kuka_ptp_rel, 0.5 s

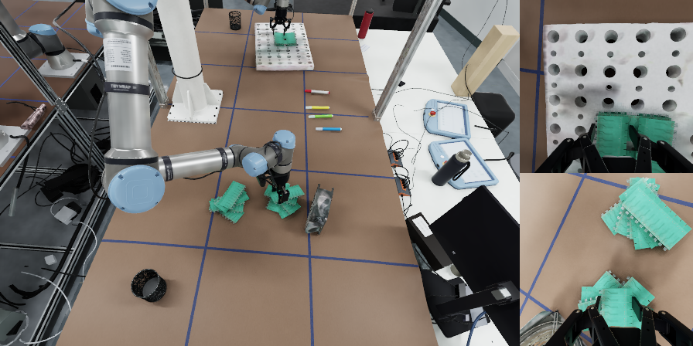R joints 52 -89 96 -73 118 199, 465 -574 39, 0 -15 -99, -41 90 -14, 65. L joints -66 -84 -85 -125 -138 -132, 431 706 61, -6 -10 -99, 99 11 -7, 71. Camera 419 -1140 1004, -3 57 -82, 100 7 1

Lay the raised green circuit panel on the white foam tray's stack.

R: PTP_REL {A1 0.21, A2 0.51, A3 9.35, A4 -8.78, A5 -0.66, A6 -4.60}
R: GRIP(26.6)
L: PTP_REL {A1 -0.64, A2 1.61, A3 -11.36, A4 9.72, A5 0.61, A6 1.09}
L: GRIP(87.2)
